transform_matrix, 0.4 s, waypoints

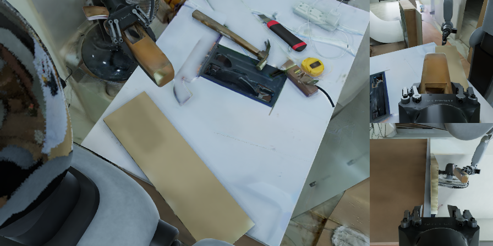R 150 -290 9, 62 79 0, 0 0 100, 56. L 429 159 225, -33 -74 -59, -91 41 0, 63. Camera -20 -195 953, 40 21 -89, 47 -88 0
right matrix: -0.786 0.001 0.619 0.150 0.619 -0.003 0.786 -0.290 0.002 1.000 0.002 0.009; gripper: 0.056
left matrix: -0.239 -0.912 -0.333 0.429 -0.536 0.410 -0.738 0.159 0.810 0.002 -0.587 0.225; gripper: 0.063

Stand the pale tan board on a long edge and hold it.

right matrix: -0.784 0.000 0.620 0.152 0.620 -0.004 0.784 -0.283 0.002 1.000 0.003 0.011
left matrix: -0.239 -0.915 -0.326 0.428 -0.537 0.404 -0.740 0.159 0.809 -0.002 -0.588 0.225; gripper: 0.023
